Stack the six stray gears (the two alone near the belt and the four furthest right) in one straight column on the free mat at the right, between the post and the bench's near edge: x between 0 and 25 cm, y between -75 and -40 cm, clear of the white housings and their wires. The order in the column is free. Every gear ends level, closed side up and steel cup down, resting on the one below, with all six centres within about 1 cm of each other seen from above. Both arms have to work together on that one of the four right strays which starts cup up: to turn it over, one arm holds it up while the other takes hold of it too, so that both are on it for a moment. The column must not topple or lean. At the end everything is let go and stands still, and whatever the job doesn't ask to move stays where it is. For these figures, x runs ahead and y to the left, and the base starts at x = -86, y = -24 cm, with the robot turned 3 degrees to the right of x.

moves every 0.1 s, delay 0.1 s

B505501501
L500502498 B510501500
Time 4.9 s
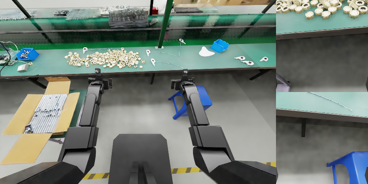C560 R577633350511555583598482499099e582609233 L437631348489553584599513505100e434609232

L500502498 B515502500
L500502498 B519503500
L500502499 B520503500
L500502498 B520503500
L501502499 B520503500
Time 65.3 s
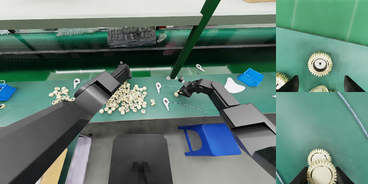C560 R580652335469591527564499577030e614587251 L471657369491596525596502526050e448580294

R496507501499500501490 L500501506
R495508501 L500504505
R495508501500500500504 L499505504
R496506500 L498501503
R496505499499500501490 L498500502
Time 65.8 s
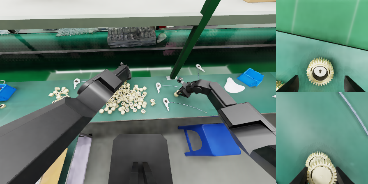C560 R579655336469591527564498577030e613588253 L471660370491596525597502526050e452578296

R496505500 L498500504
R496504500499500501504 L499499504
R495502500 L500496504
R496501500500500500490 L501495504
R496501500 L501496503
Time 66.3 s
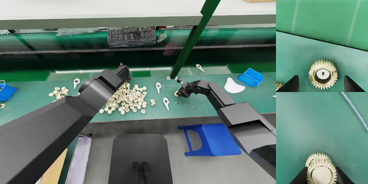C560 R579656336469591527564499577030e613588253 L470661371491596525596502526050e453577297

R496501500500500501504 L501496504
R495501500 L502496504
R497501499500500501490 L501496503
L501497502
hold
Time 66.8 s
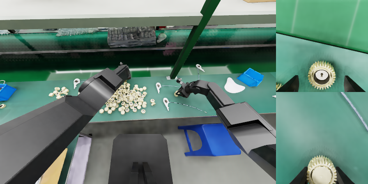C560 R578656336468591527564499577030e612588253 L471660371491596525596502527050e453576297

R500501499499500500504
R500502499 L501503501
R500503500500500500490 L501506502
R499503501 L499509500
R498503501 L496510498
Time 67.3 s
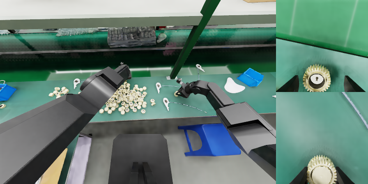C560 R578657336468591527564499577030e612588253 L473661373493596528597499525050e456573299

R499502501500500500531 L492508495498498501473e511487508
R499500502500500500531 L492507495499499501473e506493504
R499500502500500500521 L480503502502507511485e504497501
R499499502 L484501503501505507493e500501498
R499499502 L495503499499501501493
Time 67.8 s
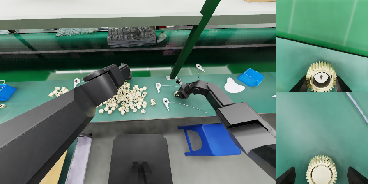C560 R578657335469591526564500577059e612588253 L472662372493596526596500527031e460568302

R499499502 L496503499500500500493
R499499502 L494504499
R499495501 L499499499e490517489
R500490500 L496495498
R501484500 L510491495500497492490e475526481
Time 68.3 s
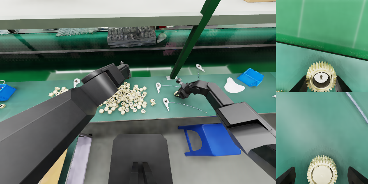C560 R578656335469592525564501577059e612588253 L471659374493596526596500528023e456571300

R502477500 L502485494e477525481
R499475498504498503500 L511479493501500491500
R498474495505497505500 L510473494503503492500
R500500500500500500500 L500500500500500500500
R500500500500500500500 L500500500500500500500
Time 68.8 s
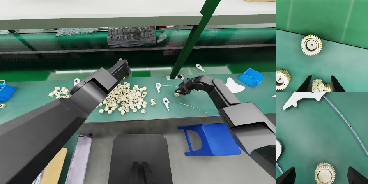C560 R575644337464589529562500578059e613588252 L471649373496596527597497526020e445578295

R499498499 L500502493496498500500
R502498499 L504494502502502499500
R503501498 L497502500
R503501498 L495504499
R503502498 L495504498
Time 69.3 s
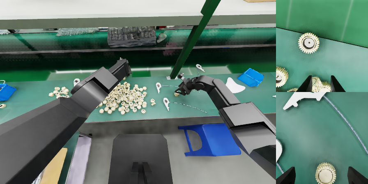C560 R574645337462588528563502578059e613588252 L474649371497597523596497527020e445577295

R503501498 L492506500503500502532
R502502498 L491506503506500503532
R502502499 L489512503509500504519
R501502499 L488517503512501505500
R501502499 L492515498506500503500
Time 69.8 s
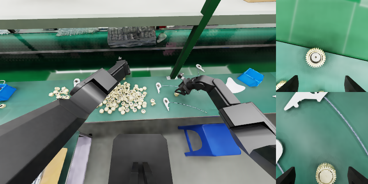C560 R574644337462588529563502578059e613588252 L469650376490592539597499526051e444579294

L494516497501500501500
R501502500 L496513503503500501500
R501502500 L493517501
R501502500 L498513498499499501500
R501502500 L503509499
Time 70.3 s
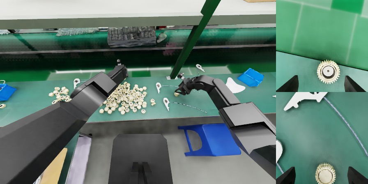C560 R574644337462588529563502578059e613588252 L465656376487590542597501526051e445580293

R501502500 L505506503
R501502500 L502508503
R501502500 L501508504
R501502500 L501505502
R500502500 L502504501
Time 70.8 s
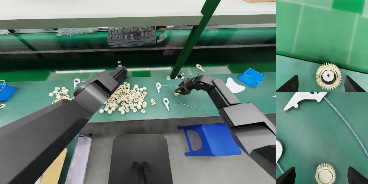C560 R574644337462588529563502578059e613588252 L465658377487590543597502525051e448579294

R500502500 L502504502
L502503502
R500502499 L503501502
L504500501
L505500501
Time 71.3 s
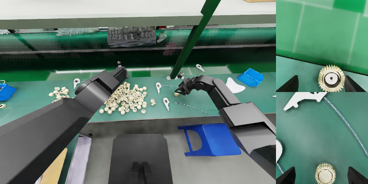C560 R574644337462588529563502578059e613588252 L464659377487590542597502526051e449578295

R500502500 L506500501
L506500501
L504500501
hold
hold
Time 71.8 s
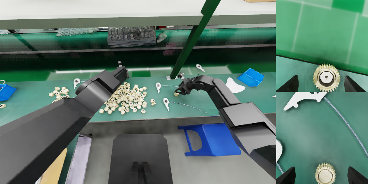C560 R574644337462588529563502578059e613588252 L466659378488590542597501526051e451577296

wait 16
R498500499501499502500 L503505501
R496499497502499504500 L506509502
R492496494504497507500 L506511501
R489492490506496511500 L502512500
R495497491503498506500 L495510496
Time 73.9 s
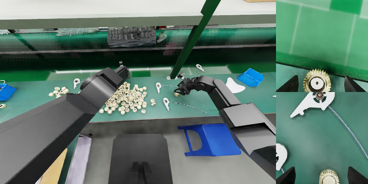C560 R570642336452582531559504580059e614588250 L469660380489589543597500525051e455574299

R494497492505497507500 L495509497499499500472
R486493489508495513500 L495508496499499500472
R485492485508494514500 L498499500500500500485
R487491485508494514500 L499493501500501500494
R486489487509494514500 L503483502502502500494
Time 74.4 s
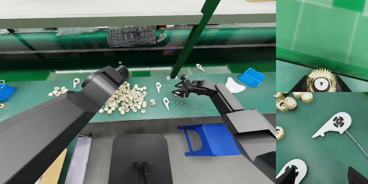C560 R562636332432563536551505586059e615589245 L468659380489590541596499528030e454574299

R486490486509495514500 L499482497502502501494
R484490485508494514500 L506478494503505497504
R482490486508494515500 L512473493503505495500
R482489488509494515500 L517474487505507490500
R480490487508494515500 L521480480504508486500
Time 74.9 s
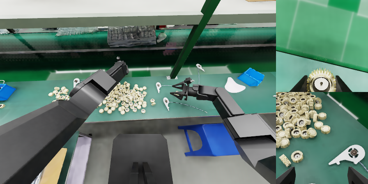C560 R555628327415537537540501591059e614590241 L469646378495590543596493526030e441581291

R477491485507494516500 L520487472503507484500
R477491485508494516500 L520488471503506482500
R478492484508493516500 L521485470504507481500
R476492484507492515500 L519484470504506481500
R476492485507493515500 L517486469503506482500
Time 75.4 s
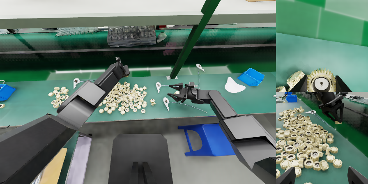C560 R546621321405504530530496595059e612592241 L479638365528585545591461515030e429590278

R477491487508494515500 L517486470503506482500
R476491487508493515500 L517486469503506482500
R476491487508493515500 L516487469503505482500
R475491489507494514500 L515487468502505482500
R475489493507494512500 L515487468502505483500
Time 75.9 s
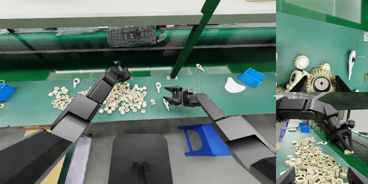C560 R536615313405474518522489597059e608595243 L489630353559567544573432505030e425597264

R476489497505495508500 L514487468503505483500
R477491501503497505500 L514488468502505483500
R482493502502499504500 L514489467501505483500
R486494502 L516488468502506483500e508516468
R492496502 L516488468502505483500e511516468
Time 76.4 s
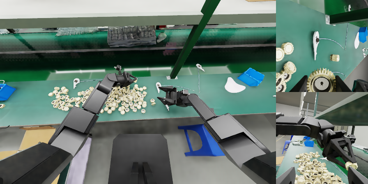C560 R528613312407466514519486597059e604597245 L496621340581544539550413495030e425603251

R496496502 L520487468501504481500
R496496502 L521487467502506482500
R496496502 L519487468502506482500
R496496502 L517489470501505483500
R496496502 L515493473500504486500
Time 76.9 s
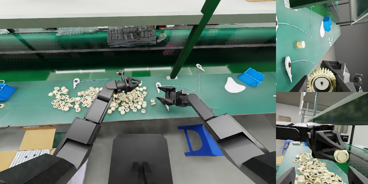C560 R528612313407466514519486597059e604597245 L506613327594513532517402488030e429607241

R497497501 L512495477500503489500
L507500485499502494500
L506501487499501495500
L506499486500501494500
L508501484499502494500
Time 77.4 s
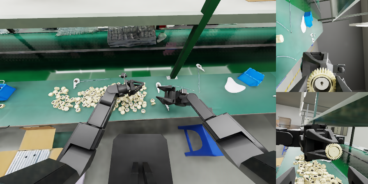C560 R527611313407465513519486597059e603597246 L509609322596499528503401486030e433609237

L507502485499502495500
L506501487499502496500
L505504489499501497500
L505504488499501497500
L505504487498502496500
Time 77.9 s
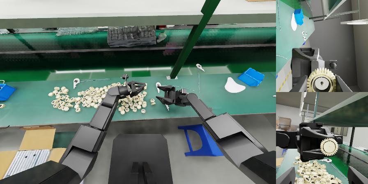C560 R527611313407465513519486597059e603597246 L511606319596492526496401485030e435610235

L505504488498501496500
L504507491
L503508492
L501508493
L501508493
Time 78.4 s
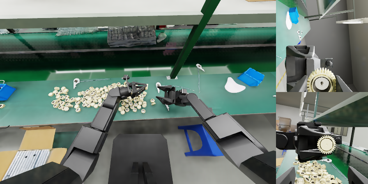C560 R527611313407465513519486597059e603597246 L512606318596489525493401485030e436610234

L501508493
L501506495
L501503497
L501502499
L501502499
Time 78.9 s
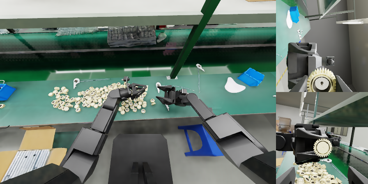C560 R527611313407465513519486597059e603598246 L512607316596489525493401486030e436611232

hold
hold
L500502499
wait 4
R498501501
R496500502
R489498503500500499500
R485497503
R490496501
R492497501
R492498502
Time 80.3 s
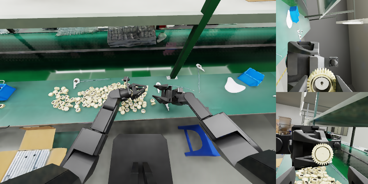C560 R521610314407466513519486597059e600599247 L512607316596489525493401486030e436611232

R490497502
R493497501
R496498502
R496499502
R494498502
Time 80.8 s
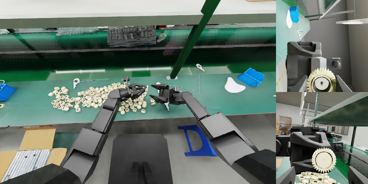C560 R517609314407466513518486597059e598600247 L512607316596489525493401486030e436611232

R496498502
R498499502
R499500502
hold
R501500502
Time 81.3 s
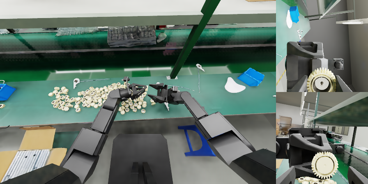C560 R515608314407466512518486597059e596601248 L512607316596489525493401486030e436611232

R502500502
R502500502
R502501501
hold
hold
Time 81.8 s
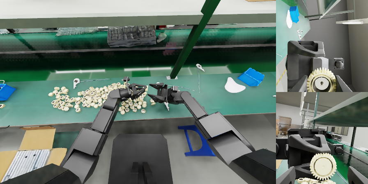C560 R515608315407466513519486597059e596601248 L512607316596489525493401486030e436611232

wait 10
R497501501
R494501502
R493500503
R491499503
R490499502
R492500501
R495500500500499501464
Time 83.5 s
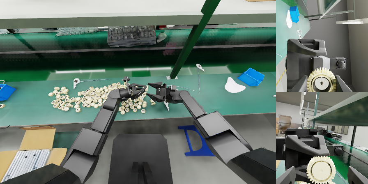C560 R512607316407466513519485597059e595601248 L512607316596489525493401486030e436611232

R497500500500500501464
R497501500500500500478
R497502499500500501494
R498501499500500501494
R497502500499500500494
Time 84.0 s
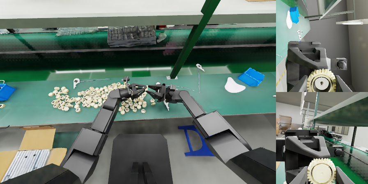C560 R512607316407466512518485597030e594601249 L512607317596489526493401486030e436611232

R498502500499500500504
R498501499
R498501499
R499501499
R499502499
R499502499
R499502499
hold
L501501500500500500531
L501501500500501500531
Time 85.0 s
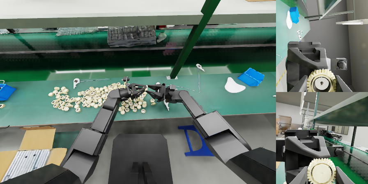C560 R511607316407466513518486597030e594601249 L512607317596489526492401486040e436611232

R501503500 L501502500500501501521
R504504501
R504504501
R503504500
R502503500
R505502500 L497501501
R508502499 L493501502
R516503498 L486502504
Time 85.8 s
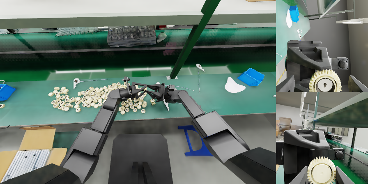C560 R511607316407466513518486597030e595601249 L512607316596489524492401487060e435610232

R522501497500500498500 L479503506500499502500
R528504499498501494500 L480508508500497507492
R531505500497502492500 L483508509500496510492
R531509502496503488500 L494508506500497514495
R529511504494504485500 L502505504500497516500
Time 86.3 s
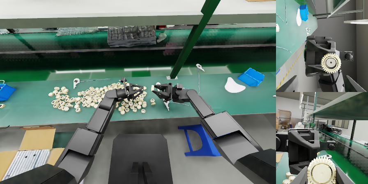C560 R524609317404478516519488598030e602597247 L507613317596504527506401491051e431609233

R529510506494504485500 L508503501501498517500
R529510506494504485500 L512502500501499517500
R529511506494504484500 L511501502501499517500
R529511506495504484500 L511502502501499517500
R529511506494504484500 L511502502501499516500
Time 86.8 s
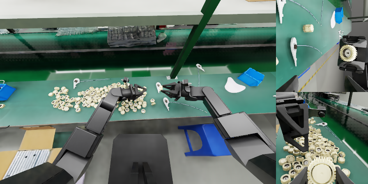C560 R537615321403510524523494597030e611593244 L511620317588537530539408498051e430609236

R529510507494504484500 L512503501501499516500
R530509509495503484500 L514503502501499517500
R530509509494503484500 L516502502501499516500
R530508512495504484500 L519499502500499515500e520502522
R529509512495504484500 L518501501500499515500
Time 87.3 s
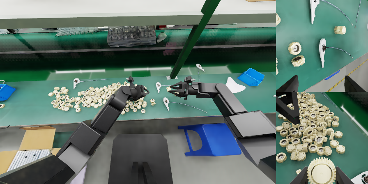C560 R551620324412540526528497596030e617587244 L514627318567566533569428504051e434608245

R529511510493504484500e516481510 L519502501500499514500
R530512511493504483500e515481512 L517505501499500516500
R532512511494503482500 L517507502499500517500
R530511511494504484500 L516510503499499517500
R528511510493504484500 L515513501497499518500
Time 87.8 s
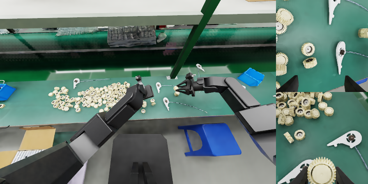C560 R565626327431568525533500594030e623579249 L520630317544584533587451509051e444605258

R530511510493504484500 L514515502497498519500
R531511511494505484500 L515513504498499518500
R531511511494505484500 L514514503498499518500
R525514509494504486500 L511516504498498519500
R520515510495503488500 L510516504498498519500
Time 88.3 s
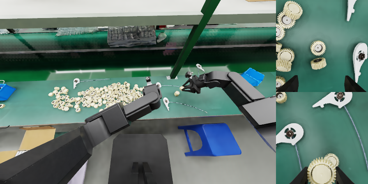C560 R578632331455587520540500592030e625574254 L526637316514595528597481516051e457599273

R511518508497502493500 L508518506499499516500
R505517507498502496500 L504518508500499512500
R498514504 L499516506500498508500e516501498
R496509504 L498512506500499505500e510504494
R497506504 L500513502
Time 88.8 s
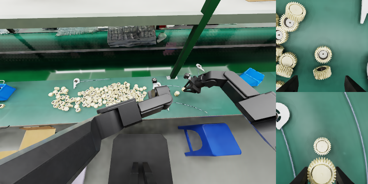C560 R583638333463591517541500591030e624574257 L529643319496596529599499516051e468594278

R498504504 L499511499
R497503503 L498509496498498500500
R497502503 L500506497
R498502503 L500505497
R498502503 L500505496
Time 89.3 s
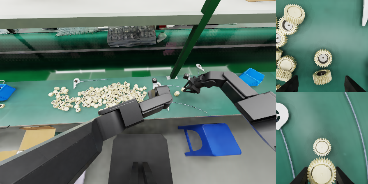C560 R583639333463591517542500591030e623574257 L528644319496596528599500516051e469595277

R498502503 L500505496
R498501503 L500504497
R499501502 L500503499
L500502500
L500502499
